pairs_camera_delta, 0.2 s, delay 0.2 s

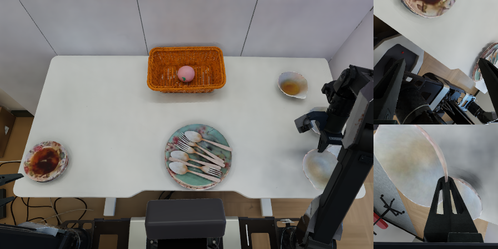R 426 77 796, -3 80 60, 10 -60 79, 2. L -479 176 692, 39 -9 92, 51 -80 -30, 85. Camera 856, 0 -43 -90

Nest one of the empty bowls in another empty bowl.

R: position x=+40 y=-7 z=-8 rotation rx=-4.7 ry=-14.8 rz=-33.4 grip=-2 | L: position x=+0 y=+0 z=+0 grip=+1
